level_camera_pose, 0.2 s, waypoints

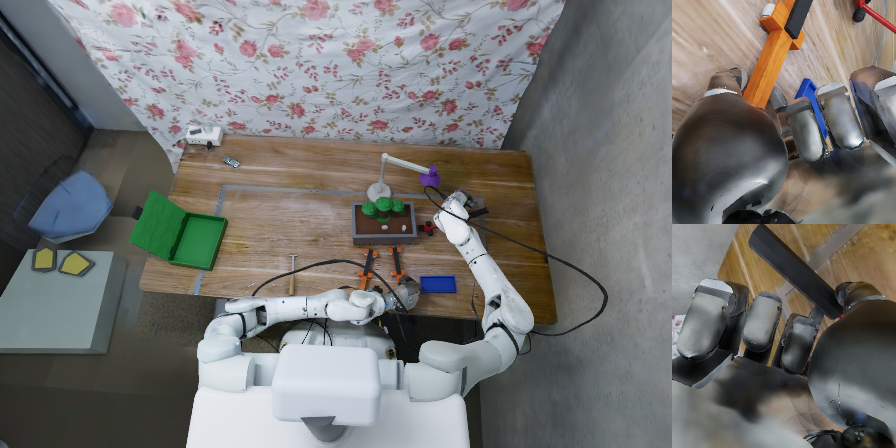R 449 1302 689, 43 90 -9, -8 -6 -99, 18, tips 32 -144 243, 32 -172 242, 29 -143 144, 51 -139 138, 63 -148 117. L 214 1377 439, -4 76 65, 99 -8 15, 30, tips -45 149 229, -42 188 229, -14 157 133, 6 159 130, 24 168 117. Camera 1392, -1 89 46, 100 1 0
R612826422543590491492494401018t500500500i500500500m500500500r500500500l500500500 L553844360496576565599492515030t500500500i500500500m500500500r500500500l500500500

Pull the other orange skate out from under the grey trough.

R613825423543590491492494401000 L553844360496576565599492515033
